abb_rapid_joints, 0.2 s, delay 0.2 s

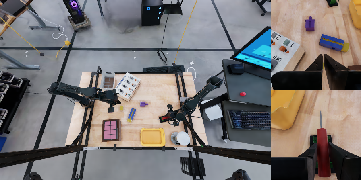R joints 44 54 16 -15 18 25, -122 -251 62, -16 62 -77, 97 24 0, 18. L joints -6 64 47 -32 -4 -3, -28 148 184, -1 -66 -75, -100 2 0, 0. Camera -296 20 1054, 40 0 -91, 1 -100 0
T_ROB_R: MoveAbsJ [44.5,53.5,16.1,-15.4,18.4,25.2], vmax, fine, tool0;
T_ROB_R: g_MoveTo 17.8;
T_ROB_L: MoveAbsJ [-5.6,63.9,47.3,-32.5,-4.0,-3.3], vmax, fine, tool0;
T_ROB_L: g_MoveTo 0.0;

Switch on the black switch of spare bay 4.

T_ROB_R: MoveAbsJ [44.4,51.7,17.8,-18.7,18.3,25.4], vmax, fine, tool0;
T_ROB_R: g_MoveTo 4.3;
